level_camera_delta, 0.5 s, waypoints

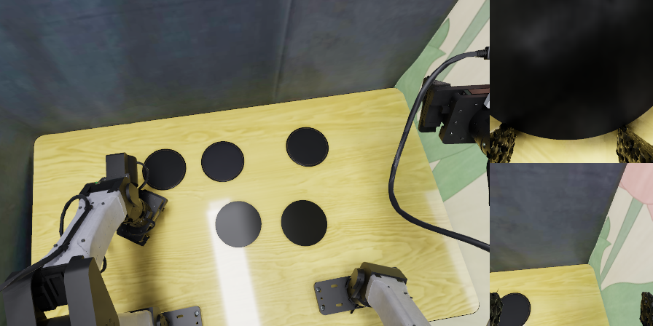R 296 385 250, 7 48 87, 99 -12 -2, 93. L -227 810 136, 5 100 -2, 40 -1 92, 70. Camera 824, 0 94 34, 100 0 0

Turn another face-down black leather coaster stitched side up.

R500500500500500500501 L504453503501502507501
